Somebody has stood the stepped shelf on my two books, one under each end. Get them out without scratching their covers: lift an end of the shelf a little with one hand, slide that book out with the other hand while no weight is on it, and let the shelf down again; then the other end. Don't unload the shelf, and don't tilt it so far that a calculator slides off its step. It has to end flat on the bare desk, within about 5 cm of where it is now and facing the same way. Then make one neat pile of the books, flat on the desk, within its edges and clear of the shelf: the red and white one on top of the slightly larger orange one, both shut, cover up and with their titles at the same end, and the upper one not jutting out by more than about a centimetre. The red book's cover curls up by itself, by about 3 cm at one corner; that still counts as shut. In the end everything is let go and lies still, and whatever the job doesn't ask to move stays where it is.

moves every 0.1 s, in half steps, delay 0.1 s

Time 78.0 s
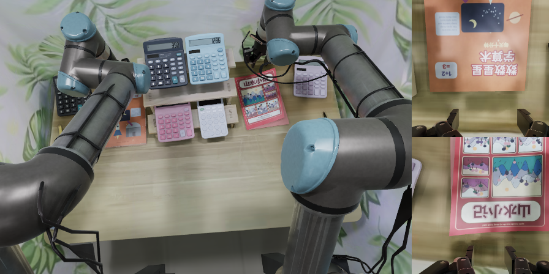C572 R549728391500600503401500484044 L422726377498599514401500489078

L498522500
L498512500
L498508500
L498506500
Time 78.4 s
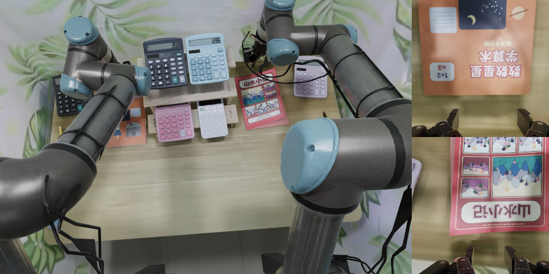C572 R549728391500600503401500484044 L422729378499599513401500490078

L498506500
L498504500
hold
hold
hold
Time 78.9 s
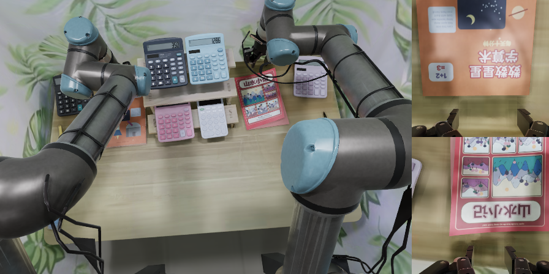C572 R549728391500600503401500484044 L422730378499599513401500490078

hold
R498502500
R498504500
R496506498
R494506498
R494508498
R492508497
R492508497
R492508497
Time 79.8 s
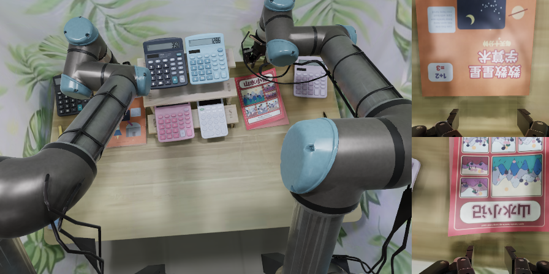C572 R549728391500600503401500484044 L422730378499599513401500489078

R492508495
R492508495
R492508495
R492508495
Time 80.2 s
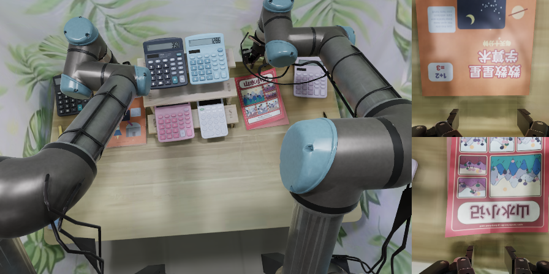C572 R548729391500600503401500484044 L422730378499599513401500489078

R492508497
R492508497
R492510497
R492510495
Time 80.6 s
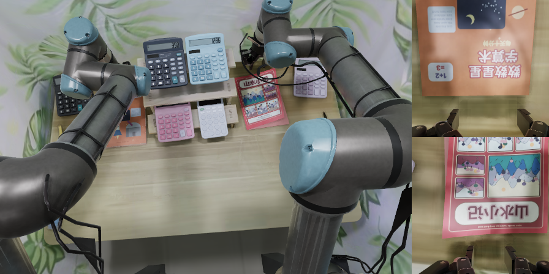C572 R547730391500600503401500484044 L422730378499599513401500489078

R492510495
R492508495
R492508495
R494508498
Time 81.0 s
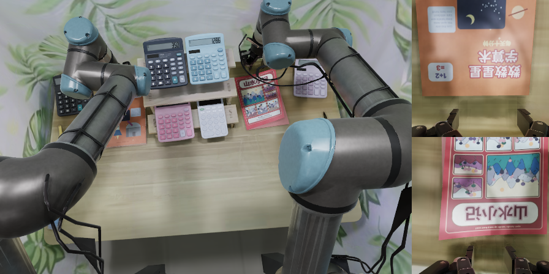C572 R547731391500600503401500484044 L422730378499599513401500489078

R494508498
R494508498
R492508495
R492508495
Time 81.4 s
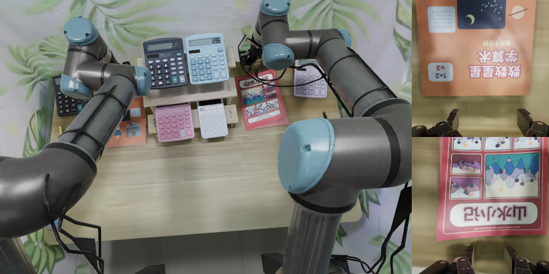C572 R546731390500600503401500484044 L422730378499599513401500489078

R492508495
R492508495
R492508497
R492508497
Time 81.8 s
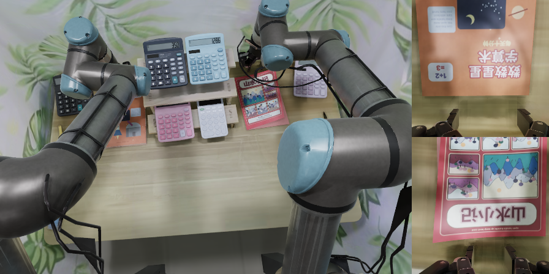C572 R546732390500600503401500484044 L422730378499599513401500489078

R494508498
R496508498
R496506498
R498506498
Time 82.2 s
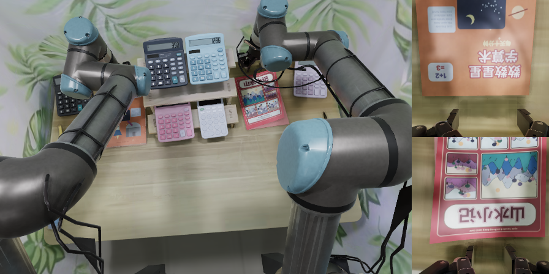C572 R545733390500600503401500484044 L422730378499599513401500489078

R498506498
R498506498
R498506498
R498504498
R498504498
R498504500
R498504500
